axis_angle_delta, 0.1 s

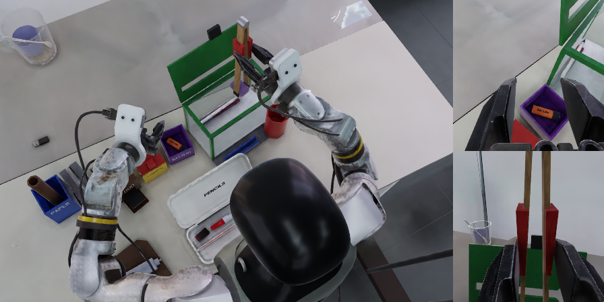R 352 -140 289, 97 24 7, 24 -97 3, 25. L 375 58 156, 58 -66 -48, -72 -69 9, 36. Camera -51 124 968, 34 -19 -92, -49 -87 0

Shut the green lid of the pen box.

right position: -0.4 -3.5 1.6; rotation: -0.54 -0.84 0.11 9.1; gripper: 0.0
left position: 2.1 -2.0 3.1; rotation: -0.81 -0.44 0.39 10.3; gripper: 3.6
